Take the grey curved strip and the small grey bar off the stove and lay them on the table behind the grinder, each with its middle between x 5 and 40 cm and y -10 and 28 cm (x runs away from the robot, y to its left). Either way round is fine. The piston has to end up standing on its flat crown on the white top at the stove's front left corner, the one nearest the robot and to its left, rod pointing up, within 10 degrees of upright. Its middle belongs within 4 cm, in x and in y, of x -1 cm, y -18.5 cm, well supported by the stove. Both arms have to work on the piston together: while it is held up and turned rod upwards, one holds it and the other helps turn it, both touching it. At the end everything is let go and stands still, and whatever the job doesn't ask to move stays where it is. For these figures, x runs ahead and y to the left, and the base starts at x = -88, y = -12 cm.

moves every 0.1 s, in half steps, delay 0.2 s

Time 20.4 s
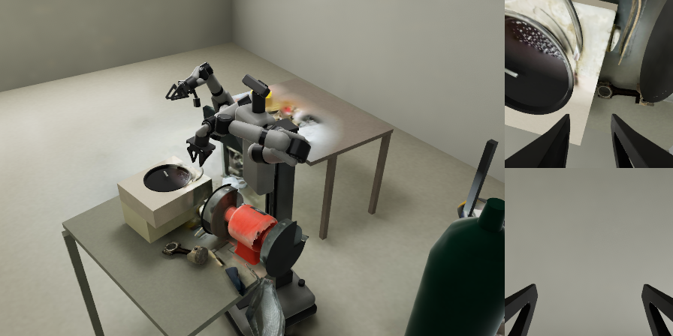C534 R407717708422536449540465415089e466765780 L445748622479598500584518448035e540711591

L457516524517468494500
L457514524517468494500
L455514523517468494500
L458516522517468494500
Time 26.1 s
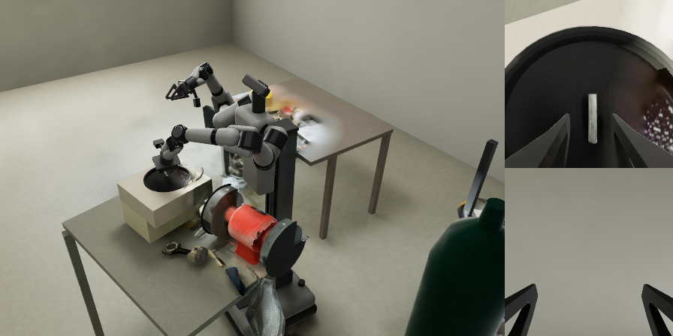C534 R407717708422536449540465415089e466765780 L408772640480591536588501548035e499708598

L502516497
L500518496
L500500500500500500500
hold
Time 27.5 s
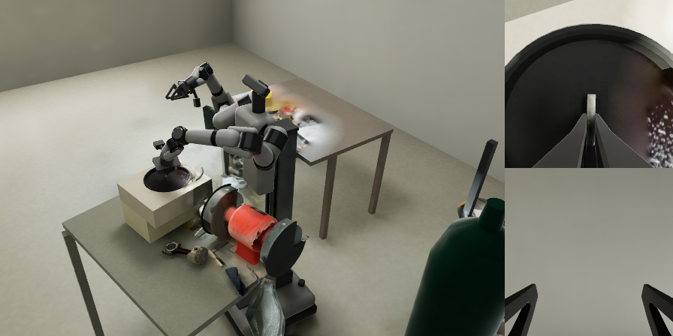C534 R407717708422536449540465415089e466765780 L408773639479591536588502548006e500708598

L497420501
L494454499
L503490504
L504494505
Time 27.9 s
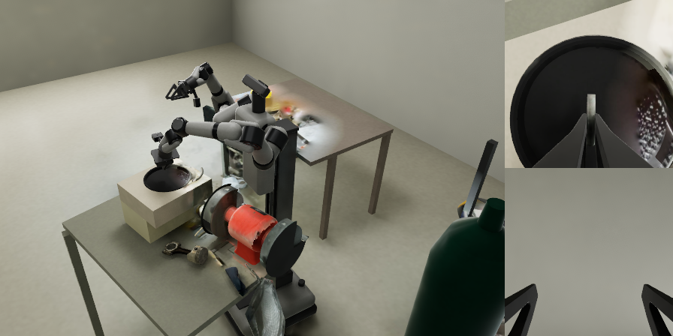C534 R407717708422536449540465415089e466765780 L408763639478591535588502548006e501704599

L503494504
L503494504
L501494503
L501494503
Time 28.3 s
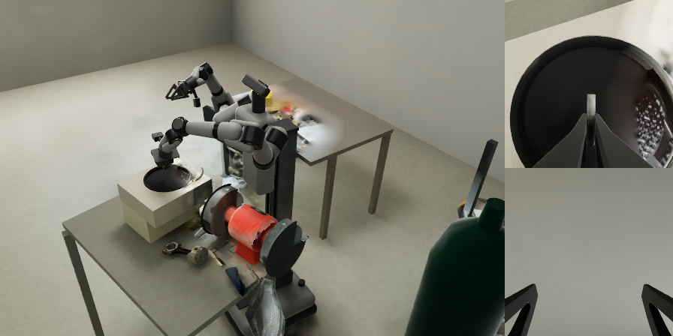C534 R407717708422536449540465415089e466765780 L408763639479591535588502548006e501704599

L499494502
L499496502
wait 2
L507498472500498500494
L516500443500496500494
L520500420500492500494
L512502442500494500494
L511500449499496502494
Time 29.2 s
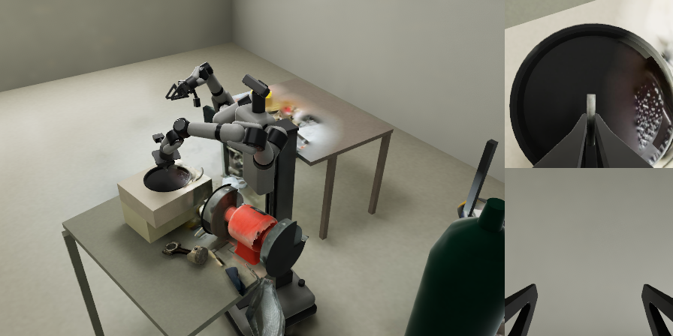C534 R407717708422536449540465415089e467765780 L410763633479591536587501549006e504705597

L516504438498496499494
L520504419500492500494
L512498445
L512496450499496502494
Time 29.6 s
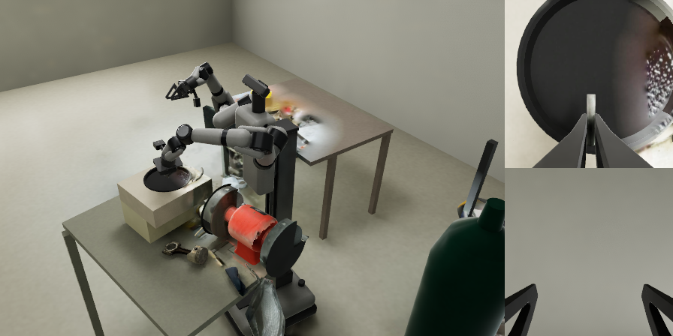C534 R407717708422536449540465415089e467765780 L414764620478591535585500553006e510708594

L516502438
L519504421500494500494
L512500445499494502494
L512496447499494502494
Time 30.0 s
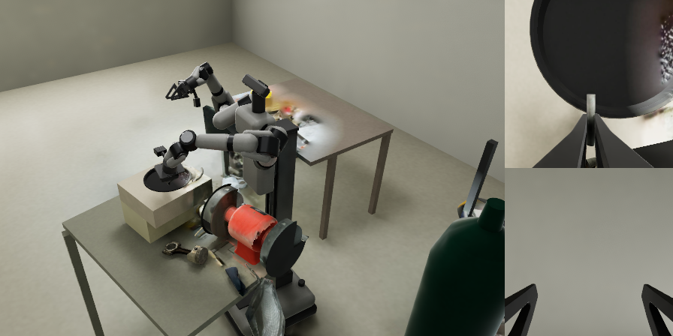C534 R407717708422536449540465415089e467765780 L417764609477591534584500555006e515710591

L516500435499494502494
L520502419500492500494
L512500445
L512504450499496502494
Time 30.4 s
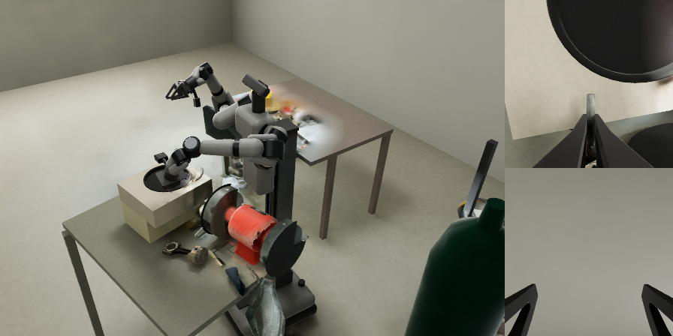C534 R407717708422536449540465415089e467765780 L419764599476591534582500558006e519712590

L516508438499496502494
L523512419500492500494
L519518421500492500494
L519526428500494500494
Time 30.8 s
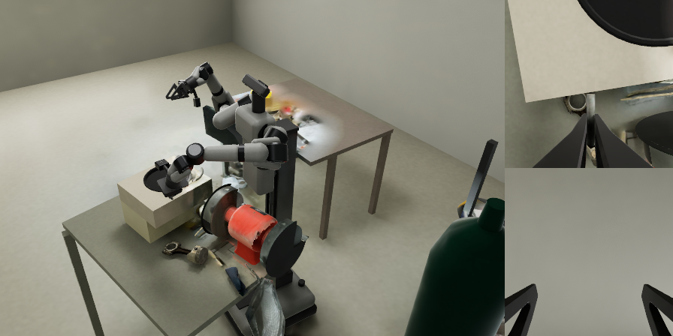C534 R407717708422536449539465415089e467765780 L422765588474591533580501560006e522714588

L521534434501494498494
L521538434501492498494
L519542437498492499494
L520544440498494499494
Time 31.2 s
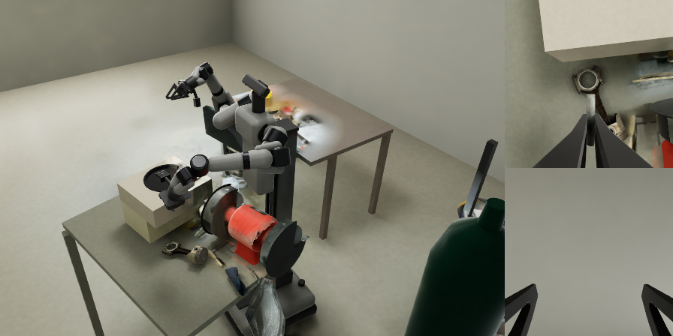C534 R407717708422536449539465415089e467765780 L425769573472591531577501564006e524718587

L519552442500494500494
L518556444500494500494
L520562444499492497494
L516566447499492497494
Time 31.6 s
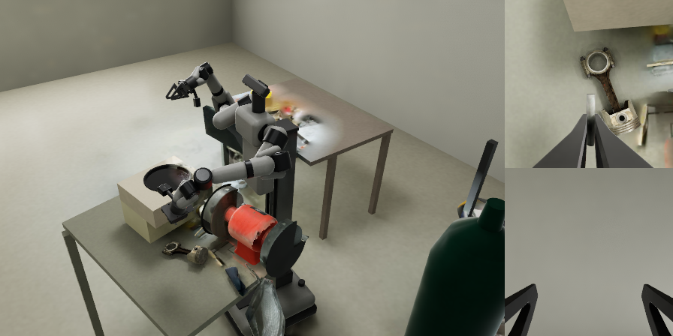C534 R407717708422536449539465415089e467765780 L428777562470590531574501567006e524723586

L513568452498494499494
L513570457e479504497
L512550470499496497494e481492501
L508542470
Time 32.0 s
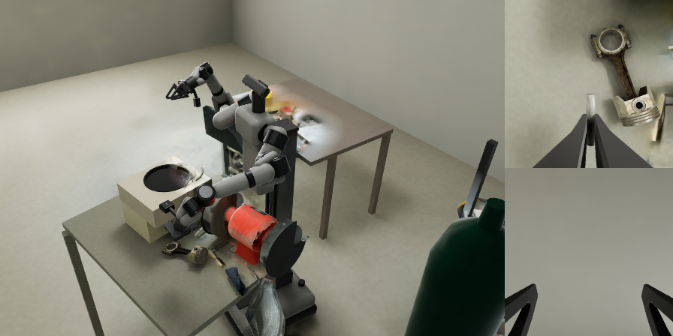C534 R407717708422536449539465415089e467765780 L431790553470590530571501570006e522727585

L497536464495496504494
L508562457497494501494
L513558477e474506501
L513558477499496497494e469502503
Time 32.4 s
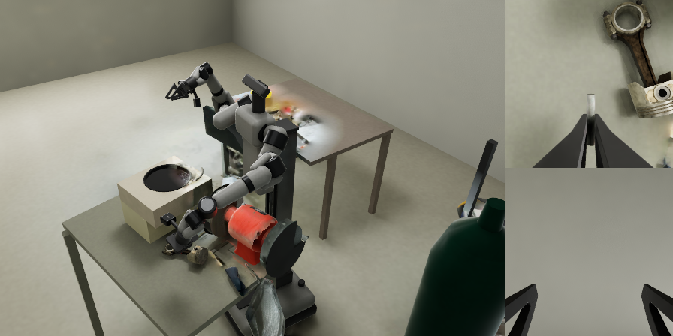C534 R407717708422536449540465415089e467765780 L432798546468590528569502572006e518728585

L503552474
L500558468496498503494
L508550482
L508556498e472514505
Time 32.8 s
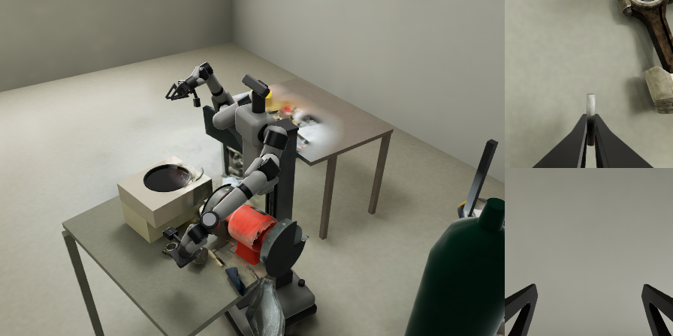C534 R407717708422536449540465415089e467765780 L434808540467591527567502574006e513732585

L500550500e464508507
L497544496
L497536498
L502534497
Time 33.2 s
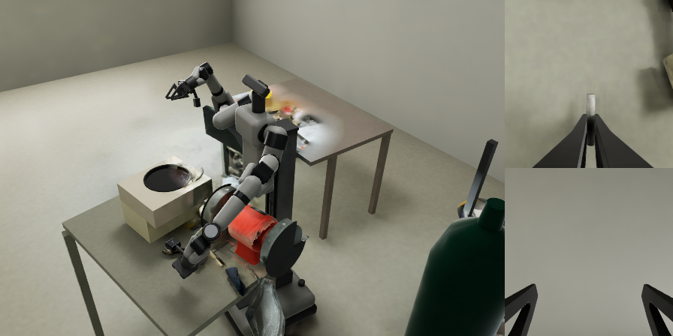C534 R407717708422536449540465415089e467765780 L434818540468590528567501575006e506736587

L502528497
L496514500
L494510499
L495510497
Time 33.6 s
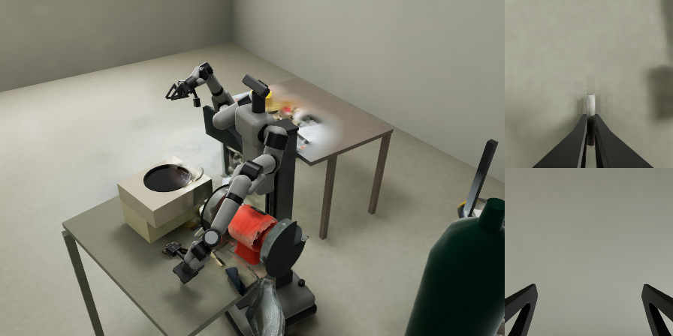C534 R407717708422536449540465415089e466765780 L436824540468591528566500575006e499737589

L503518495
L505520496
L503520499e503514499
L504518497e512518495
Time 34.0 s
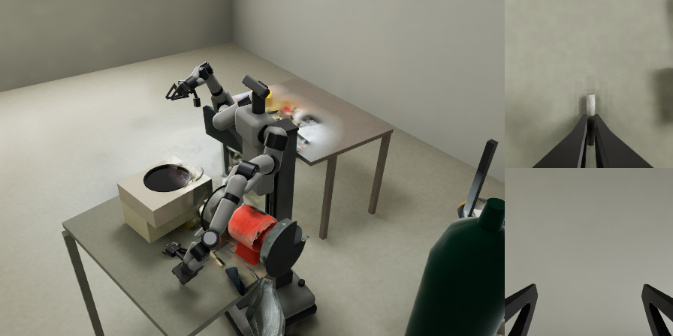C534 R407717708423537448540465415089e466765780 L435825540468591528567501575006e496738590

L502514497500498500530
L503508495500498500530
L503504495498500499524
L505504496498500499506e506504497
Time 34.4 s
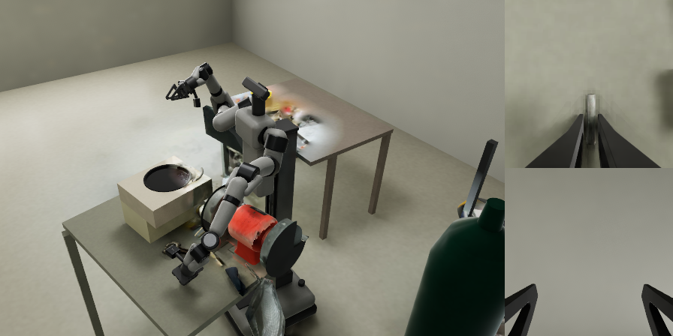C534 R407717708423537448540465415089e465766780 L434827540468590528566500575030e497740590

L502504497e509504496
L505504496
L505504496
L504504497
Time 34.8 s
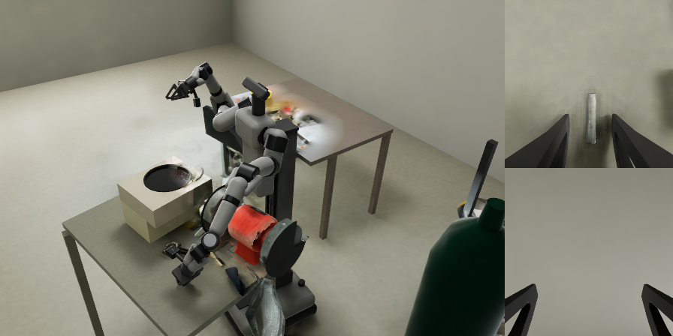C534 R407717708423537448540465415089e465766780 L434827540468591528566500575035e497740590

hold
hold
hold
L498460503500504500500
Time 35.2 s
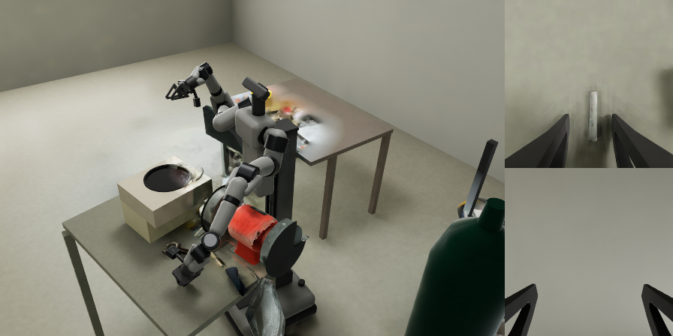C534 R407717708423537448540465415089e464766780 L435827539468591527566501575035e497737590

L499418506498506499500
L496384519495514502500
L495378534492524502500e546392500
L498390552495530502500e561406502
L499394555495528504500
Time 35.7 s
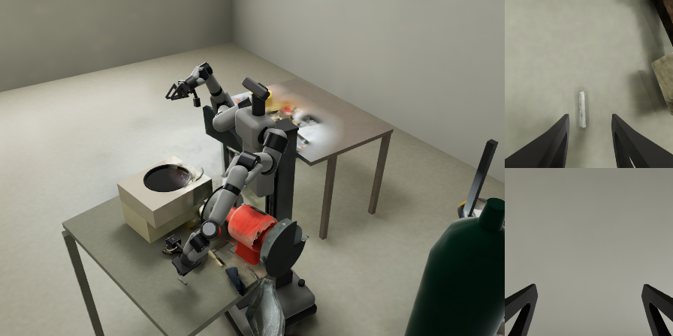C534 R407717708423537448540465415089e464766780 L436811545474592528574500567035e499723592

L505396556493530501500
L503394559493532501500e549428518
L505402565494532499500e557440516
L504412571496530500500
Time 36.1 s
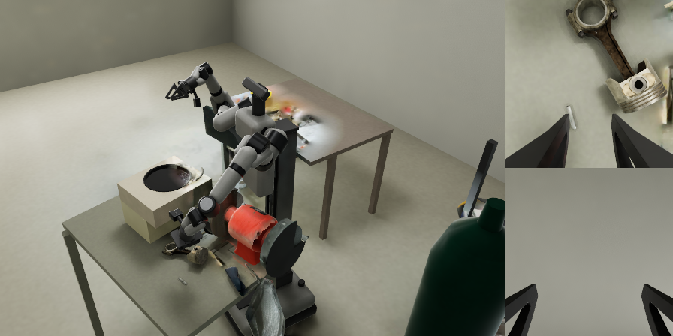C534 R407717708423537448540465415089e465766780 L437794555479593530585503553035e507708594

L505422576494530499500
L505426581494532499500
L507444577494530499500e538464521
L509458569494524499500e536476513
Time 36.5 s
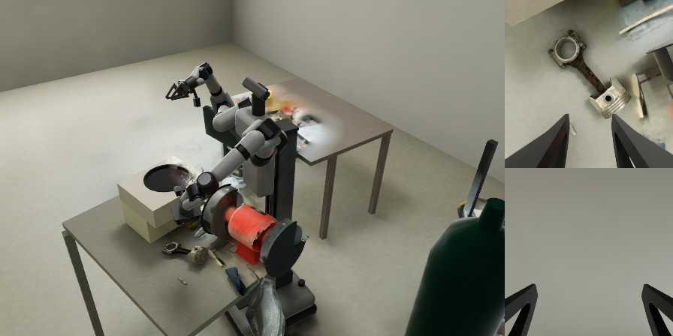C534 R407717708422537449540465415089e465766780 L438777572486594530595504531035e516696599

L506466563497520501500
L507470561497520498500
L506474567495522497500
L508478571495522497500
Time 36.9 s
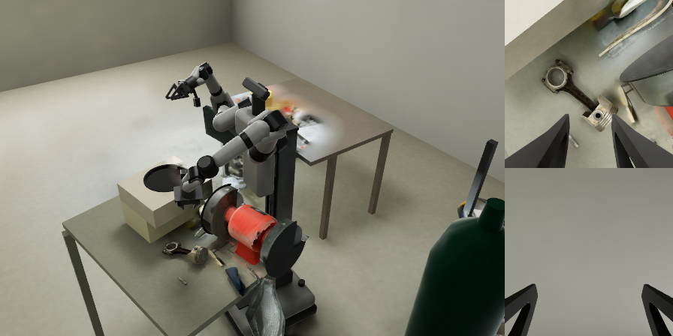C534 R407717708422537449540465415089e465766780 L440771583491595529598504518035e521690602

L508482571494522499500
L507486570496522500500e517488514
L506486575496522500500e516490512
L503490543497512501500
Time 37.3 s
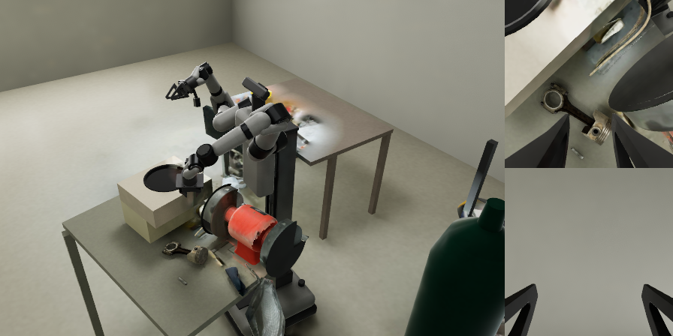C534 R407717708422537449540465415089e465766780 L442768597497596528600503504035e523686606

L503490543496512500500
L504490558496516500500
L507488577496522500500
L502492545497512501500
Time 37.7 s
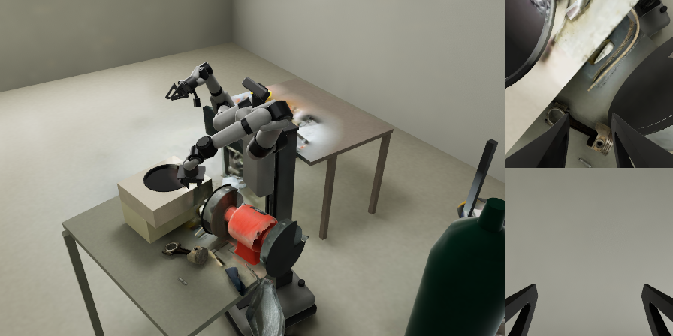C534 R407717708422537449540465415089e465766780 L443766608500597526600502492035e525684608

L502492545498512499500
L505490560497516498500
L508490571494520499500e503494511
L505494544496512500500e506502501
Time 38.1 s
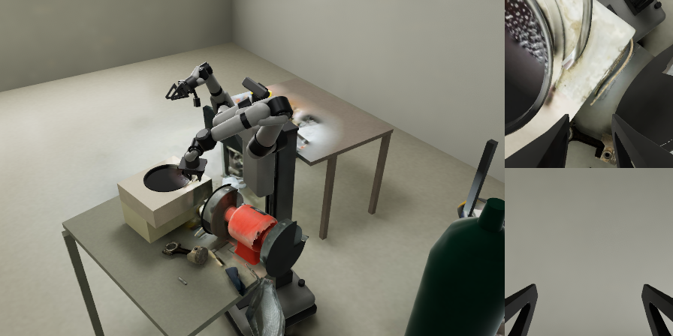C534 R407717708423537448540465415089e465766780 L444764619503597524598502482035e525682611

L503494536500508500500
L505496537499508497500
L508496539497510496500
L508498527497508496500
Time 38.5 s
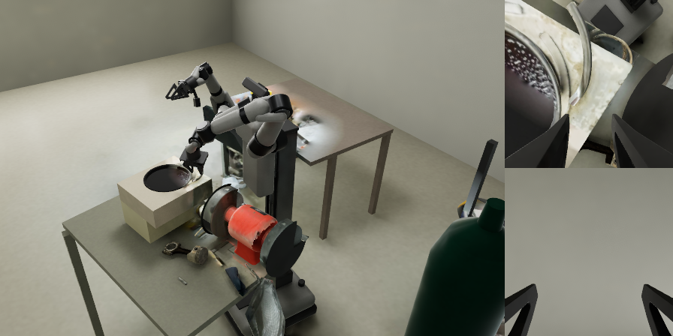C534 R407717708423537448540465415089e465766780 L444763629504598521596502473035e525681613

L506498522498506499500e503506495
L505498519498506499500e503508490
L505498516
L506502515499502497500
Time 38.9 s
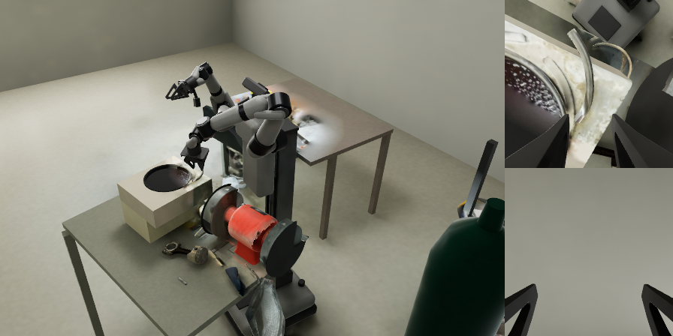C534 R407717708423537448540465415089e465766780 L445762634505598519595501468035e525680614

L506502515499504497500
L506500515
L505500512
L504502509e499510490
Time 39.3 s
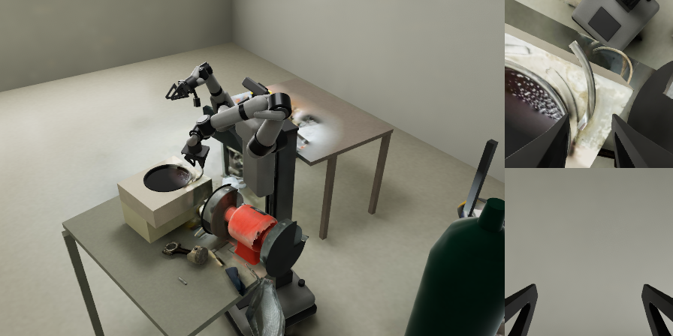C534 R407717708423537448540465415089e465766780 L445762637506598519594501466035e525680614

L504502505e499510490
hold
hold
hold
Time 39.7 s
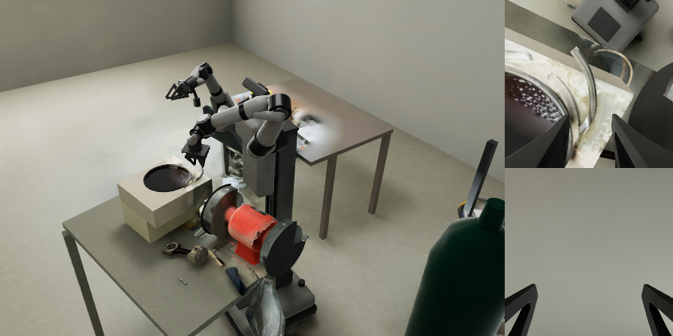C534 R407717708423537448540465415089e465766780 L445761638506598519594501465035e525681613

hold
hold
hold
L499532506501490498500
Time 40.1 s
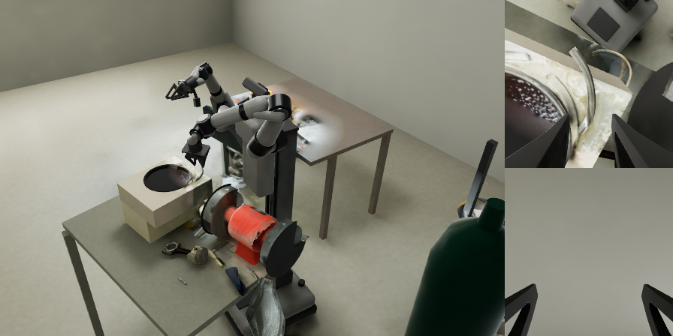C534 R407717708423537448540465415089e465766780 L446761638506598518594500465035e525681613

L498560512502480497500
L500568512499486497500
L500554504e478522478
L497534501e489528471
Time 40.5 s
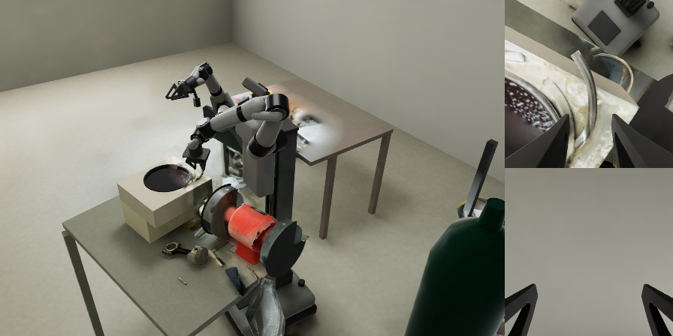C534 R407717708423537448540465415089e465766780 L446768639507598520596499472036e523681613

L499524502
L496510503
L495506502
L495506502501500503464
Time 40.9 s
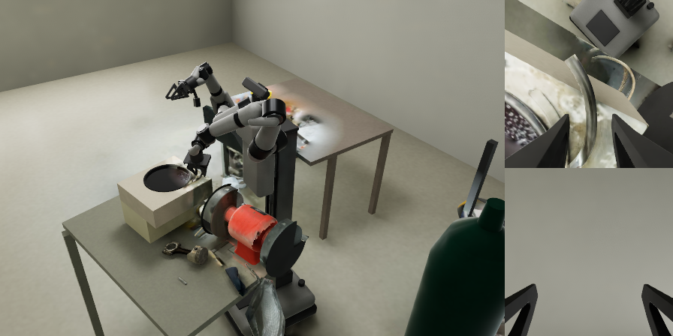C534 R407717708423537448540465415089e464766780 L446774640507598519597498474035e520684610

L496506500501500503464
L500506500500502500478
L501504498500502500484
L501504498500500500484
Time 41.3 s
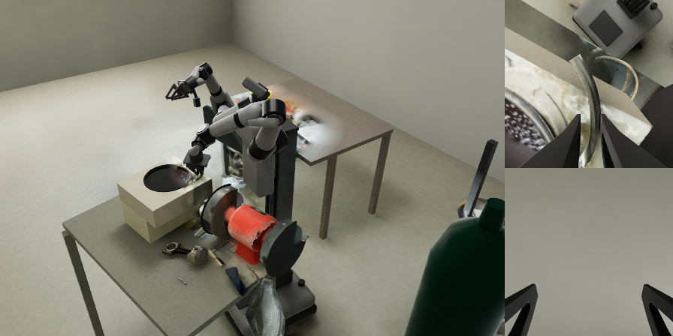C534 R407717708423537448540465415089e464766780 L445774640506598520597500474016e521684610

L501504498500500500484
L500460500
L500418500
L495428502
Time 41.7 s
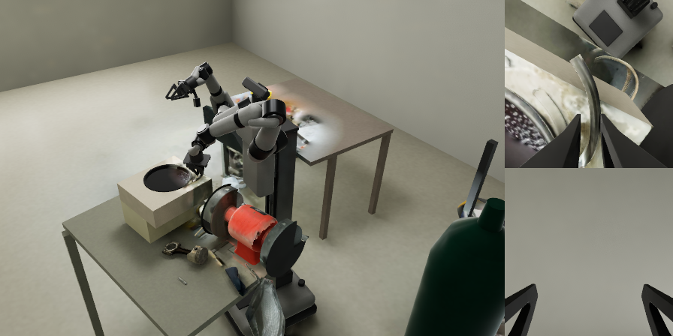C534 R407717708423537448540465415089e464766780 L447774640508598520596497473016e522684610

L490464501e515504497
Le503508490
hold
hold
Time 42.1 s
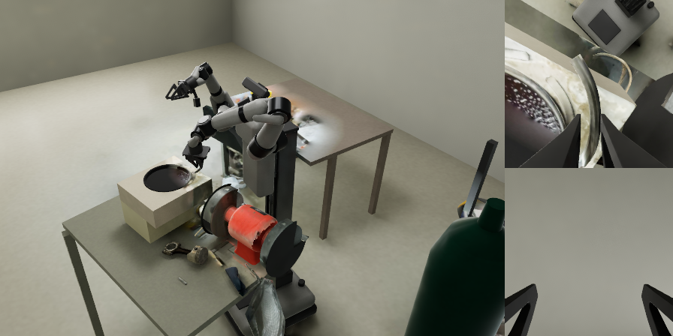C534 R407717708423537448540465415089e464766780 L446765639506598520596499474016e525683611

hold
L502498471500496500490
L507500442500490500490
L511502424500486500490
L505498455499492502490
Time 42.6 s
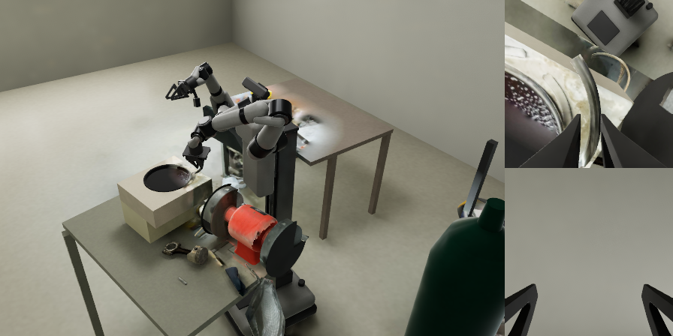C534 R407717708423537448540465415089e464766780 L447765634506598520597498477016e527685608

L505496455499492502490e525528475
L508498438499490502490e531534469
L508500424502486501490
L502496451501490503490
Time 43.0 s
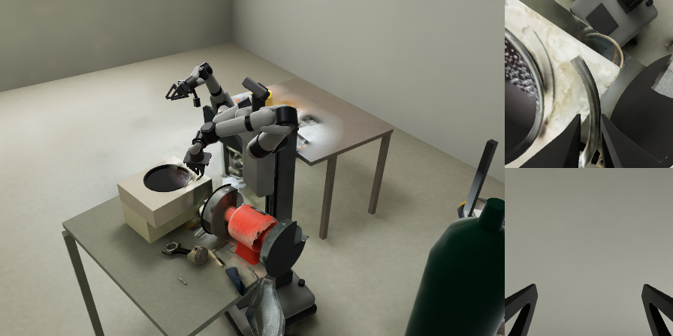C534 R407717708423537448540465415089e464766780 L448765625506598520598498481016e531689604

L503494454501492503490
L508498438499490502490
L509500423500486500490
L503496454499492502490
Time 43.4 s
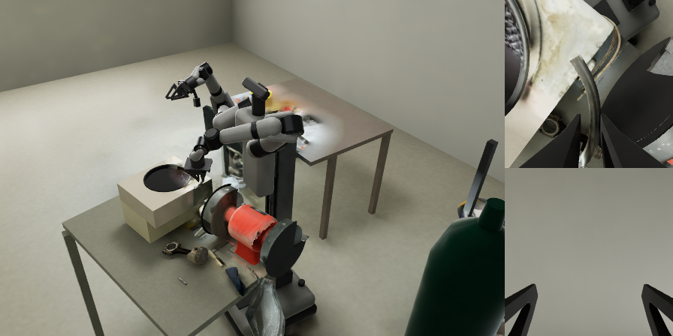C534 R407717708423537448540465415089e464766780 L450765614504598521599498489016e536693600

L503496454499492502490
L508500440499490502490
L509500423501488503490
L506496453499494502490
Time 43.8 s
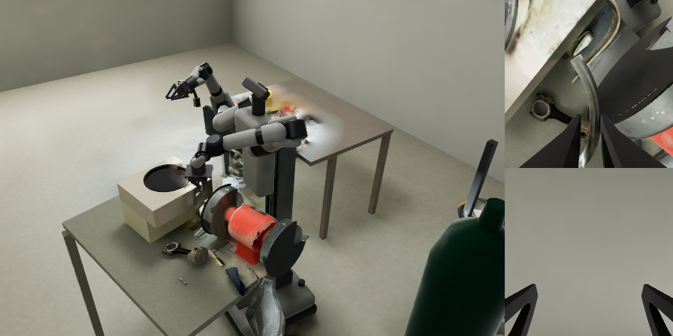C534 R407717708423537448540465415089e464766780 L452765600502598521600498498016e539697598

L506498453499492502490
L509502439500490500490
L512504422500486500490e496502500
L506504453500492500490e493492505
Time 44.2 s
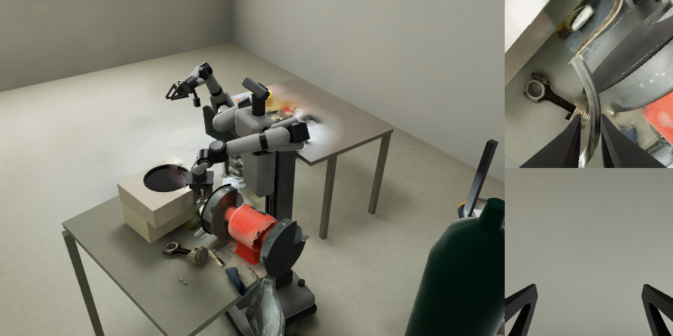C534 R407717708423537448540465415089e464766780 L453765591500598521600499503016e540698597

L510514453501492498490
L509516439500490500490
L512520426500486500490
L513530432501486498490
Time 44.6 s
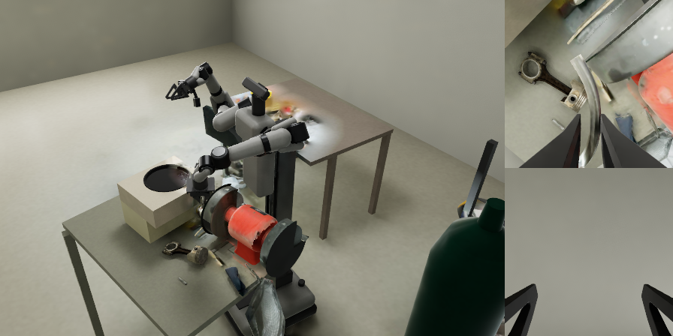C534 R407717708423537448540465415089e464766780 L454765580499598520600500509016e540699596

L515536433501486498490
L513534436500488500490
L512540442500488500490e484520488
L510544441500488500490e480522487
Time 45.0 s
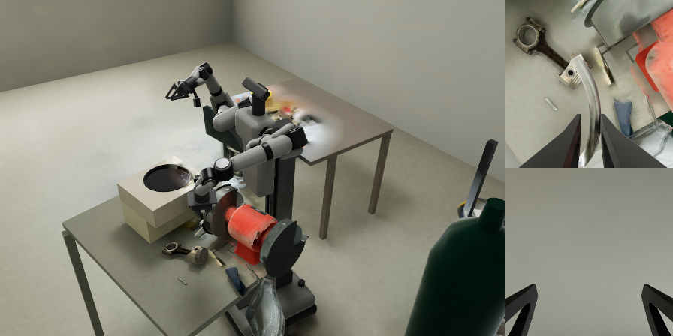C534 R407717708423537448540465415089e464766780 L456769566496598520598499520016e538703593

L507544442500488500490
L505546446500488500490
L506554448500488500490
L507558451500490500490
